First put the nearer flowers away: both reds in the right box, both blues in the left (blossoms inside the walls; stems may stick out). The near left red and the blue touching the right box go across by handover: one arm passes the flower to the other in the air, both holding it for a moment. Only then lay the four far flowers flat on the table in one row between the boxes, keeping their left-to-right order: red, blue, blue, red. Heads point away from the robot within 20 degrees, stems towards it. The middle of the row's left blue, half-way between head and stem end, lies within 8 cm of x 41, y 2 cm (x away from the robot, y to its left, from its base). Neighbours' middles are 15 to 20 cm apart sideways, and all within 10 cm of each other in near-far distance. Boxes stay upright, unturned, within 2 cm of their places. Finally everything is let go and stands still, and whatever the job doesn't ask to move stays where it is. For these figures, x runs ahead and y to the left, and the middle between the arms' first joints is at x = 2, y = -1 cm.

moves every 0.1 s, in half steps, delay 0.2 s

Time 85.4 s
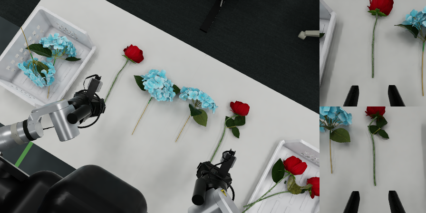C578 R553775249523587544588500453046e564698165 L440779316520586546591501459045e367717262

hold
hold
hold
hold
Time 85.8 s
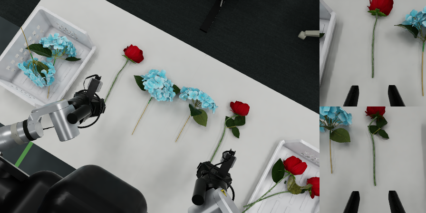C578 R553775249523587544588500453046e564698165 L440779316520586546591501459045e367717262

done
